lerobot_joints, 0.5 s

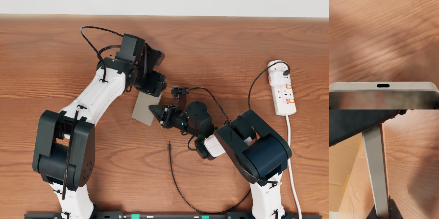R joints 35 121 40 67 -27 54, 351 71 79, 47 85 -24, 37 -44 -82, 8. L joints -18 112 82 -34 20 5, 426 62 111, 29 -44 -85, -50 -83 26, 78. Camera 25 30 904, 36 0 -93, 1 -100 0
{"right_j1.pos": 34.7, "right_j2.pos": 121.4, "right_j3.pos": 40.2, "right_j4.pos": 66.7, "right_j5.pos": -27.0, "right_j6.pos": 54.4, "right_grip.pos": 8, "left_j1.pos": -18.4, "left_j2.pos": 112.3, "left_j3.pos": 82.3, "left_j4.pos": -33.9, "left_j5.pos": 20.0, "left_j6.pos": 4.7, "left_grip.pos": 76}

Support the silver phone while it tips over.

{"right_j1.pos": 34.7, "right_j2.pos": 121.0, "right_j3.pos": 40.1, "right_j4.pos": 66.9, "right_j5.pos": -26.3, "right_j6.pos": 53.8, "right_grip.pos": 54, "left_j1.pos": -18.2, "left_j2.pos": 112.9, "left_j3.pos": 82.4, "left_j4.pos": -34.1, "left_j5.pos": 17.5, "left_j6.pos": 4.5, "left_grip.pos": 70}
